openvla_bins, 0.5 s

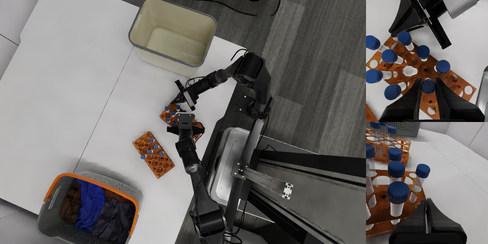R -48 -98 981, -84 43 34, -51 -84 -19, 0. L 12 7 934, 0 -37 93, 100 4 2, 20. Camera 1033, 1 -12 -99

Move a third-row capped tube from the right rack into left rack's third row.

128 128 128 127 128 129 0 129 125 95 128 128 128 31
